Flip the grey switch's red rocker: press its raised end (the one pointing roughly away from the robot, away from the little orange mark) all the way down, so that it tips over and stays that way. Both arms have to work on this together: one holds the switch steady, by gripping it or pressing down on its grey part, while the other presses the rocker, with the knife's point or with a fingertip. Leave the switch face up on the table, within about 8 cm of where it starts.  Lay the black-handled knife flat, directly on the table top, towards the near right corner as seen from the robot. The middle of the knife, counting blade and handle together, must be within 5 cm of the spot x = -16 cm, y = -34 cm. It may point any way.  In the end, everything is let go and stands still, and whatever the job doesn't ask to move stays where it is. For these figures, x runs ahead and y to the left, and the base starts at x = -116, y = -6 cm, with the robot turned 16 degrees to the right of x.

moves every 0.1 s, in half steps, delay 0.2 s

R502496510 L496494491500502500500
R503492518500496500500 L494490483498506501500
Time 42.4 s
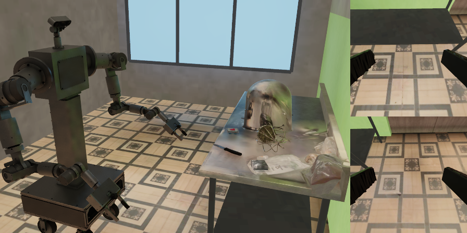C520 R438742570569568474465500406096e310703614 L519752820571565473465500406096e390705872 E500537

R510480541502492499492 L486478463497512499492
R513472557503488497492 L477468447497516499492
R519462583503484497486 L468456422496522500485
R521456599504480499488 L462446407493528498487
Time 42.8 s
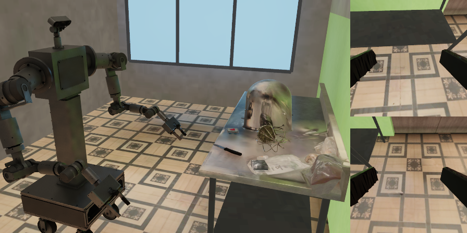C520 R440739576571567478469501405090e310703616 L516748814569565467459498409091e391705873 E500537

R525448608505478496484 L459440400493530498484
R526446612505478496487 L459438398493532498487
R527444614505478496483 L459436394493532498483
R527442614504478494486 L459436394493530498486
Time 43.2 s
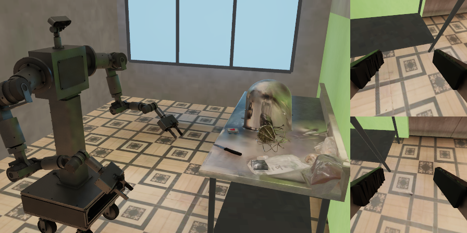C520 R444729597574566491484505401069e312703620 L507737793560562450440494420070e395704875 E500537

R526444617503478497484 L459436394491532499483
R526446617503478497487 L458436396491532499486
R528444616505478496483 L460436396492530497483
R525444615505478496486 L459436394492532497486
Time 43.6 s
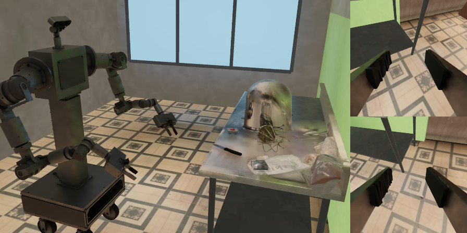C520 R450717622576565506501508400046e319703626 L497724770546559433423489437046e405702873 E500537

R527442614505478496483 L457434394493532498483
R526444617505478496487 L460434396493530498486
R525444610505478496486 L460438397491530499485
R523448605505480496488 L462440401493530498488
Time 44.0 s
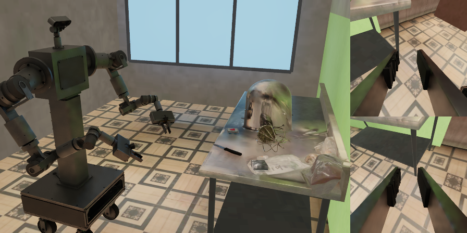C520 R455705647576562521517511402023e329700633 L488710747529554421410487458023e417699864 E500537

R519456587503484497492 L469450420495524498492
R515466571503486497500 L475458435495518498495
R512476547501490497495 L483472457496512500494
R506486528 L491484476497508499500
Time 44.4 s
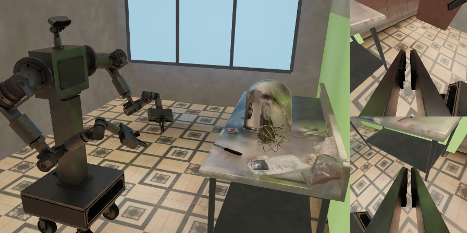C520 R459695667573560533531514406004e337696639 L480699728513550414404486477005e427695854 E500537

R502494512 L496494489
R500498504 L501498497
hold
hold
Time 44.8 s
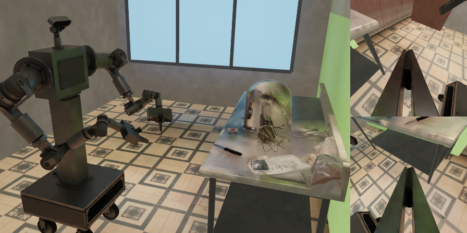C520 R461693672573559535534513407000e340695641 L478696723509548413403486482000e429693850 E500537

hold
B505501502
B509503505
B514504507
B518506509
B520507510
B521508511
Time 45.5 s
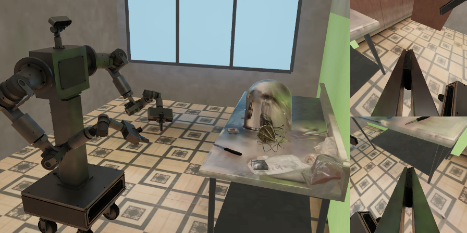C520 R462693673573559535534514407000e342695641 L479696723509548413403486482000e430693850 E500537

B521508512
B521508512
B521508512
B520508511
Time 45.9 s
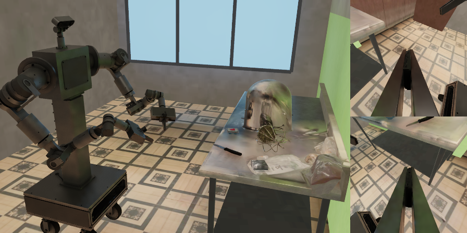C520 R469693675572559537536514408000e348695641 L485696726511548413403486480000e433693852 E500537

B520508511
B520508512
B521508512
B521508512
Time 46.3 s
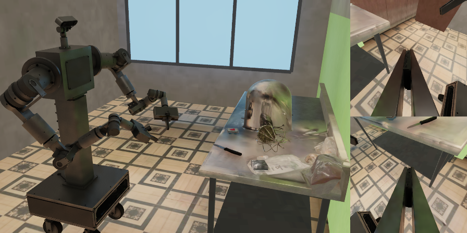C520 R475693678571559538538514408000e355695642 L490696729513548413403486478000e436693854 E500537

B521508511
B521508511
B521508511
B521508511
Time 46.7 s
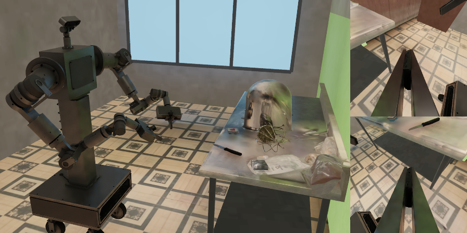C520 R481693681570559540540514409000e362695642 L495696732514548414404486476000e439693856 E500537

B521508512
B521508512
B521508512
B521508512
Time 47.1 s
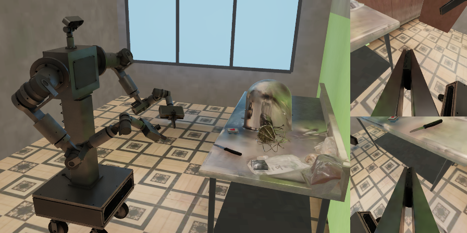C520 R487693684570559541541514410000e369695643 L501696735516548414404486475000e442693858 E500537

B521508511
B521508511
B521508512
B521508512
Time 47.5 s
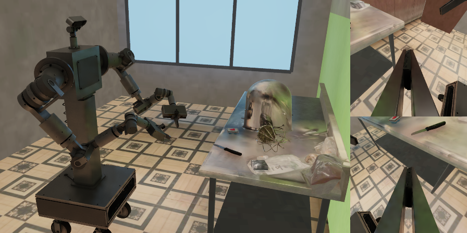C520 R494693687569559542543514411000e376695644 L506696739518548414405486473000e445693860 E500537

B521508512
B521508512
B521508511
B521508511
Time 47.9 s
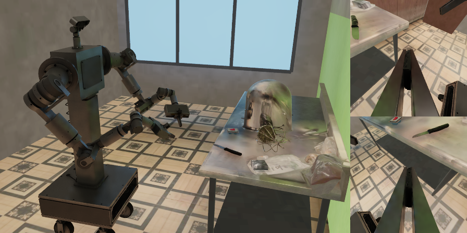C520 R500693690568559544545514412000e383695645 L511696742519548415405486471000e448693862 E500537

B521508511
B521508512
B521508512
B521508512
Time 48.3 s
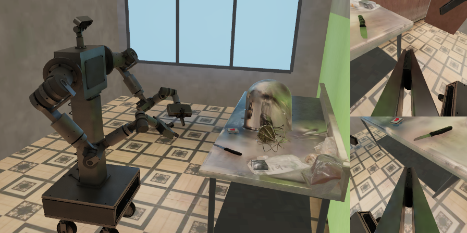C520 R506693694567559545547514413000e390695646 L516696746521548415406486469000e450693865 E500537

B521508512
B521508511
B521508511
B521508511
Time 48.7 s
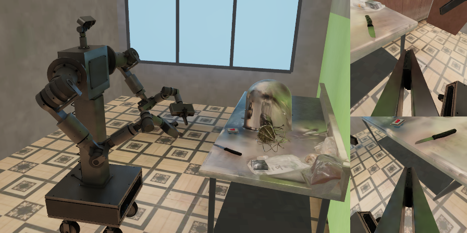C520 R512693697566559546548514414000e397695647 L521696750523548415407486467000e453693867 E500537

B521508512
B521508512
B521508512
B521508512
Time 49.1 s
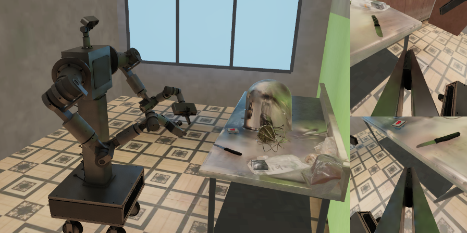C520 R518693701565559547550514414000e404695648 L526696753524548416407486465000e456693869 E500537

B521508511
B521508511
B521508511
B521508512
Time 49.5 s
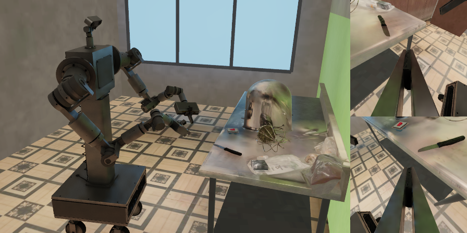C520 R524693705564559549552514415000e411695650 L531696757526548416408486464000e458693872 E500537

B521508512
B521508512
B521508512
B521508512
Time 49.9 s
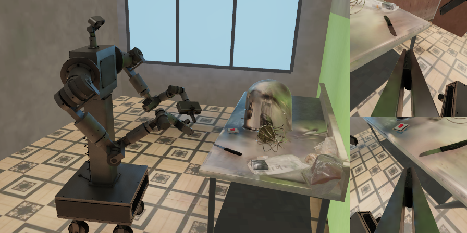C520 R529693708563559550553514416000e418695652 L536696761528548417409486462000e461693875 E500537

B521507511
B521507511
B521507512
B521508512
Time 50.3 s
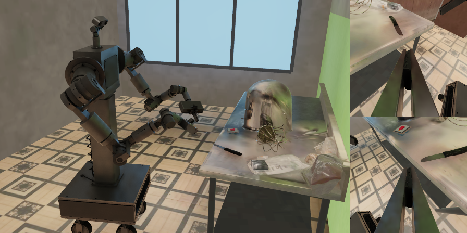C520 R535693712562559551555514418000e425695654 L540696765529548417409486460000e463693877 E500537

B521508512
B521508511
B521508511
B521508511
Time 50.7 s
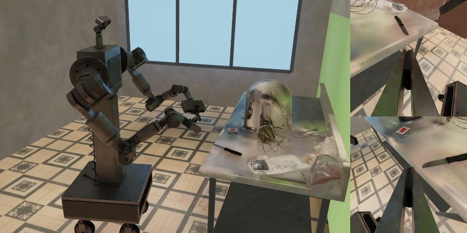C520 R541693716561559552557514419000e432695655 L545696769531548418410486458000e466693880 E500537

B521508511
B522508512
B522507512
B522507512
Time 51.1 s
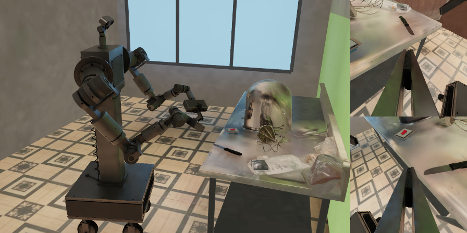C520 R546693721560559554558514420000e438695658 L549696774532548419411486457000e468693882 E500537

B521507512
B521508512
B521508511
B521508511
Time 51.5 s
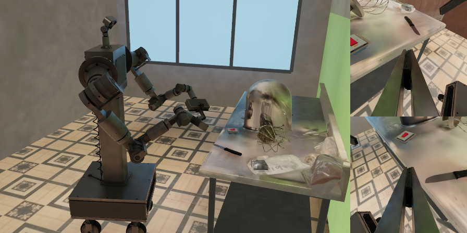C520 R552693725559559555560514421000e445695660 L554696778534548419412486455000e471693885 E500537

B521508511
B521508511
B521507512
B521507512
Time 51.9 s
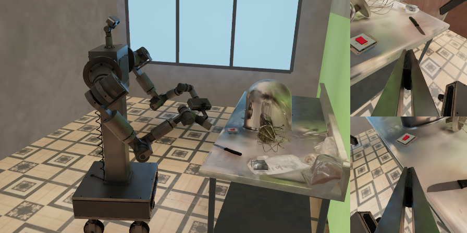C520 R557693729558559556561514422000e452695662 L558696782535548420413486453000e473693888 E500537

B522507512
B522508512
B522508512
B522508511
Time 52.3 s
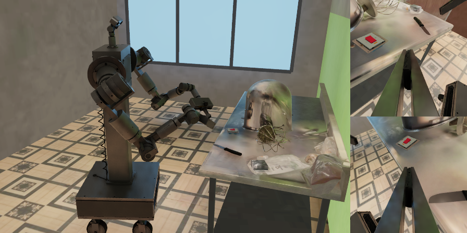C520 R563693734557559557563514423000e459695665 L562696787537548421414486451000e475693891 E500537

B521508511
B521507511
B521507512
B521507512
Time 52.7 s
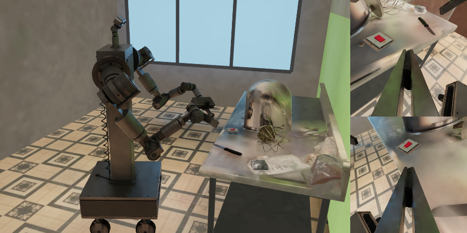C520 R568693738556559558564514425000e465695667 L567696792539548421415486450000e477693894 E500537

B521507512
B522508512
B522508511
B522508511
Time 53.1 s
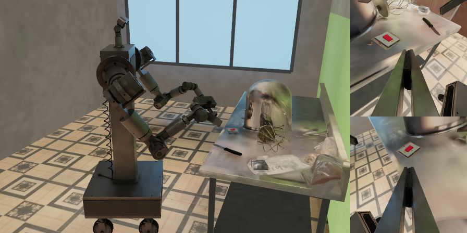C520 R573693743555559559566514426000e472695670 L571696796540548422416486448000e479693897 E500537

B522508511
B521507511
B521507512
B516506509
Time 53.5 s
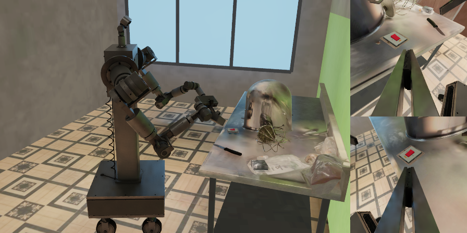C520 R578693748554559560567514427000e478695673 L575696801542548423417486446000e482693900 E500537

B512504506
B508503504
B505502502
hold
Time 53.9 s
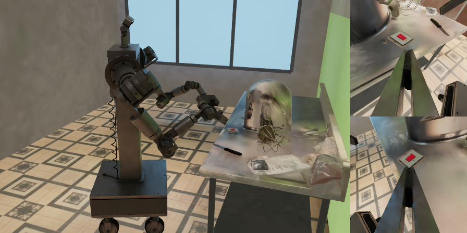C520 R582693752553559561568514428000e483695675 L578696805543548424418486445000e483693902 E500537

hold
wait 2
R506504504 L504504492
R510508508 L509508484
R521516517 L519518469
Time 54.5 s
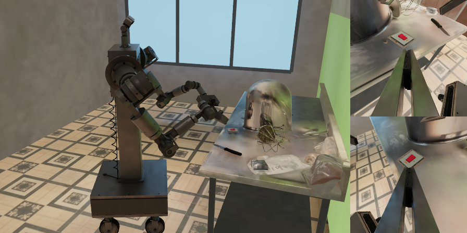C520 R583693753553559561568514428000e484695676 L579696805543548424418486445000e484693902 E500537

R531524525 L530528457
R541534534502498500500 L538536442
R548540540 L545542430
R543534536 L541536438500498502500
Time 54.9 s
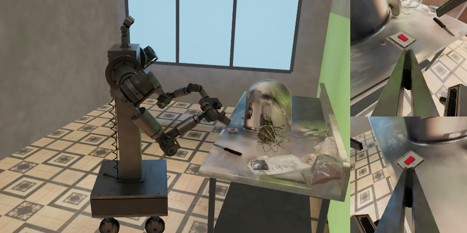C520 R589697757553559562568514428000e486693677 L584701798543548424418486445000e486692896 E500537

R537528532 L532530447
R525518521 L522520465
R513510513 L513510479
R506504504 L506504490
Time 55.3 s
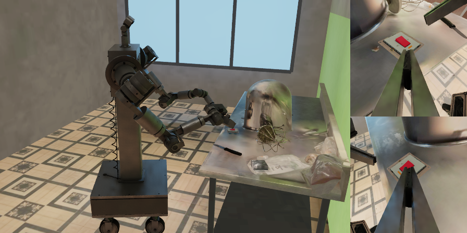C520 R597705764552558562569514429000e491690680 L592709786544549424418486444000e491689885 E500537

hold
hold
hold
R508502508 L507502488
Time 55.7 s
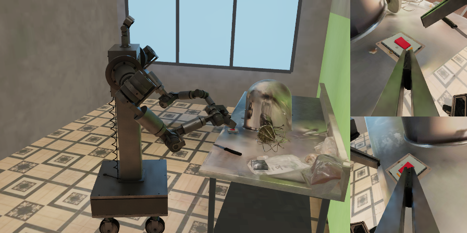C520 R598705765552558562569514429000e492689681 L593710784543549424418486444000e493688883 E500537

R515506519 L511504476
R523510531 L517506467
R530512539 L522508461
R529510535 L513512475
R523510529 L504516490
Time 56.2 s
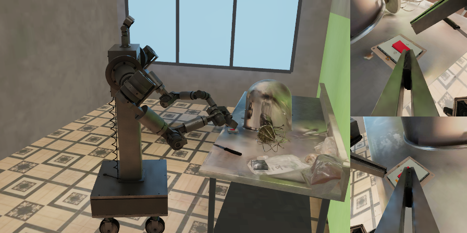C520 R602707770552558562569514429000e495686684 L597711779543549424418486444000e495686879 E500537

R511512516 L500516498
R504514506 L500512500
R502510502 L500508500
L498504500
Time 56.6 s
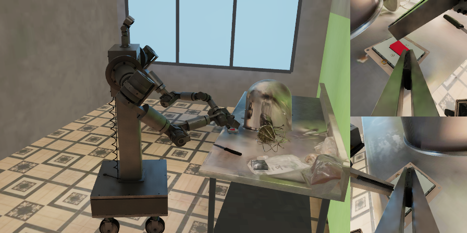C520 R606710775552558562569514429000e498683687 L598714777544548424418486444000e496684876 E500537

hold
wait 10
R500506500
R500512500
R498514500
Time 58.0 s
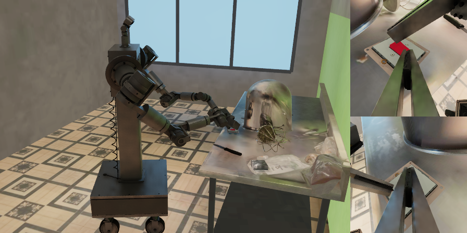C520 R607711775552558562569514429000e498683687 L598714776544548424418486444000e495684876 E500537

R498514500
R500508500
R500504498
hold
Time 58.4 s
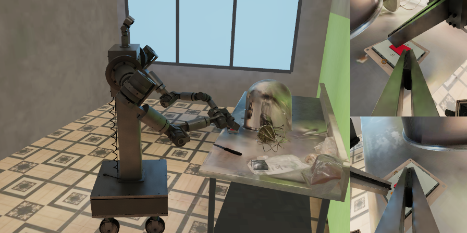C520 R607713775552558562569514429000e498683687 L598714776544548424418486444000e495684876 E500537

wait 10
R498490496500502502500
R496478492498506504500
R495460482498512506500 L496494506
R495448474500516508500 L493484512
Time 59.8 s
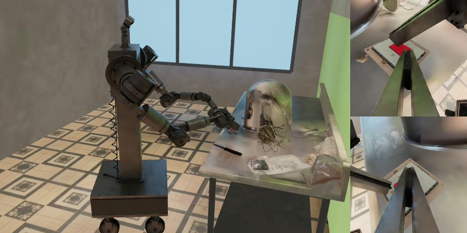C520 R606712774552559561568515428000e498683687 L598714776544548424418486444000e495684877 E500537

R490466454499526516514 L487468527
R483486435497536520509 L478456541
R476496409495548526510 L465460565
R469502389495558532508 L454466582
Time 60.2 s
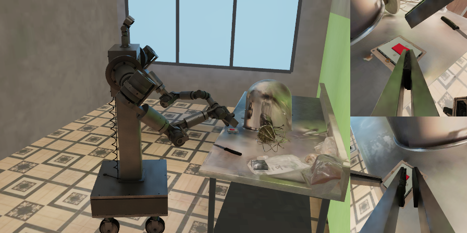C520 R604705766556565551553519417009e496683689 L595709781543549424418486444000e494686881 E500537

R467502382495562534514 L457472578
R465502380495562534511 L463476570
R467500378495562534514 L474484549
R467500378494562536511 L485490529
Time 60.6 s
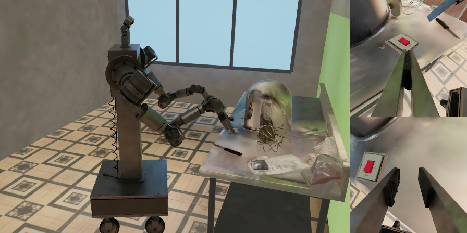C520 R597706741554581522507522403028e493682694 L586701796543549424418486444000e488691892 E500537

R469498385495560534513 L493496514
R471498391495556530510
R479504419495544524508
R488510443497532518505
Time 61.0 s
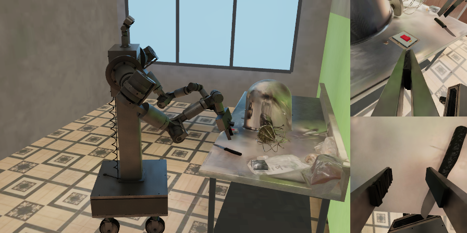C520 R589706715535594497457513411049e498677696 L583700802543549424418486444000e485693897 E500537

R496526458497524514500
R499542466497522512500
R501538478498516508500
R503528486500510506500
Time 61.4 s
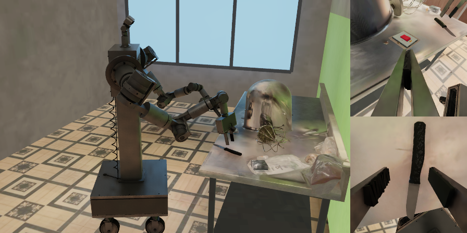C520 R587711703520597488436504423055e503674694 L584700802543549424418486444000e485693897 E500537

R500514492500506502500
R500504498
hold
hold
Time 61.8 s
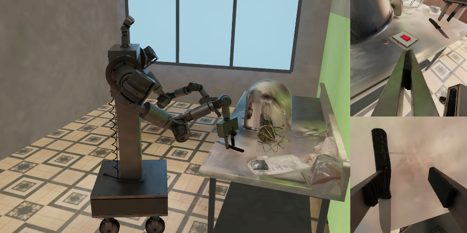C520 R587715700516598486431501427055e505674693 L584700802543549424418486444000e485693897 E500537

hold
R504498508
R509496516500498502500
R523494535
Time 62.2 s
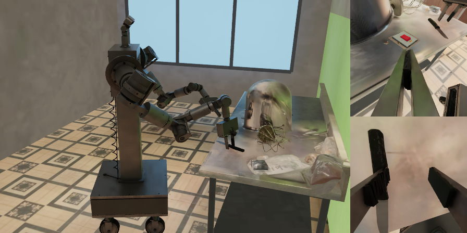C520 R588715701516598486431501428055e505673694 L584700802543549424418486444000e485693897 E500537

R532490549500496500500
R526494543
R519500531
R513518515
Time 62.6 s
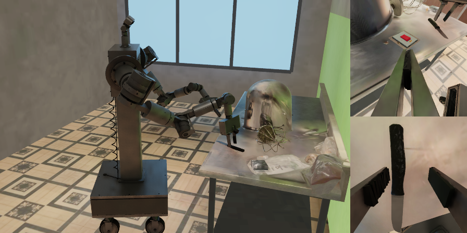C520 R592715708516598486433500426055e509668696 L584700802543549424418486444000e485693897 E500537

R508532500
R504532494
R502526496
R502514498500500500460
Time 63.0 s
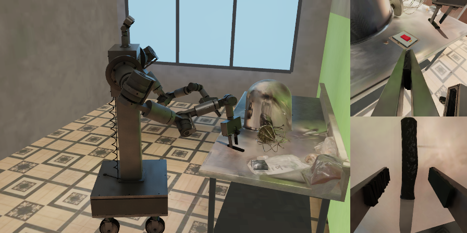C520 R595719711516598486433501426055e510666696 L584700802543549424418486444000e485693897 E500537

R500504498500500500460
R500500500500500500468
R500500500500500500474
R500500500500500500474
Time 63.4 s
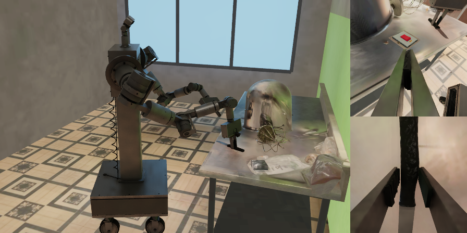C520 R595721710516598486433500426026e510667696 L584700802543549424418486444000e485693897 E500537

R500500500500500500474
R500486500
R500470500
R502464500
R502464500
